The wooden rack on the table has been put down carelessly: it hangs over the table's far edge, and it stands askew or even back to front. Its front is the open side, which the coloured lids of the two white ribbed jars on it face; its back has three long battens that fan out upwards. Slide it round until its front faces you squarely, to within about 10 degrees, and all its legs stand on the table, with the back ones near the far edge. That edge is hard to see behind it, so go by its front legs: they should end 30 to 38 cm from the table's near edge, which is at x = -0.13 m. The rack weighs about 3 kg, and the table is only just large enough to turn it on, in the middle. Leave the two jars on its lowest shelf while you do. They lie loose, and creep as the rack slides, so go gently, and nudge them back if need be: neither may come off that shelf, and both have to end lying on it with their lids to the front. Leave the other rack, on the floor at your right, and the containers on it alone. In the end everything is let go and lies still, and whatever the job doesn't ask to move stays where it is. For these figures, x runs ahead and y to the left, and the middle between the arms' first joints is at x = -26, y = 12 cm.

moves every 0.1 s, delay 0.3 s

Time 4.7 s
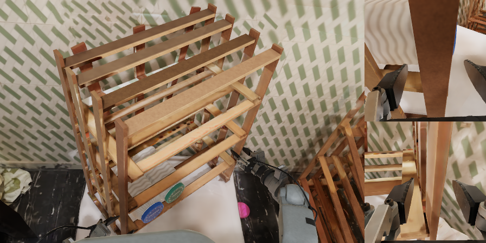C547 R580742440452526584587500550049e594694295 L481742357558542570576501436066e410703216

R501500500500500500482 L498500502500499500464
R502500501500501500485 L498500502500499500466
R502500501500501500485 L498500502500499500466
R502500501500501500485 L498500502500499500466
R502498499 L497498502
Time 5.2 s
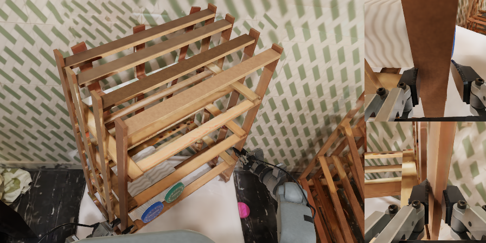C547 R579741440452526584587500550016e593694296 L482742357559542569576501435034e411704218

R502497498 L495497502
R503497493500502500490 L494497500500501500490
R505497489 L494497498
R506497484501503500490 L493498496500503500490
R507497482501504500490 L493498494500504500490
R507497479501504500490 L493498493501504500490
